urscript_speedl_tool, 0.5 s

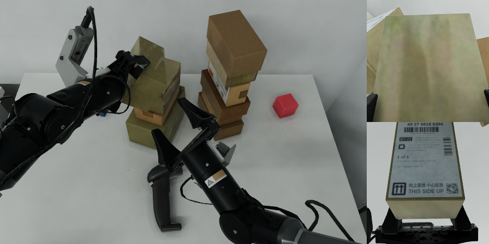R -13 480 321, -58 -17 79, -53 82 -20, 94. L -86 447 404, 44 45 77, 52 -84 19, 74. Camera 779, 2 83 55, 100 -3 0

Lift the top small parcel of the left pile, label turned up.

speedl(in_tool([-0.004, -0.022, 0.062, -0.01, 0.00, -0.01]), a=5) # right
rq_move(0) # right
speedl(in_tool([0.000, 0.000, 0.000, 0.00, 0.00, 0.00]), a=5) # left
rq_move(162) # left
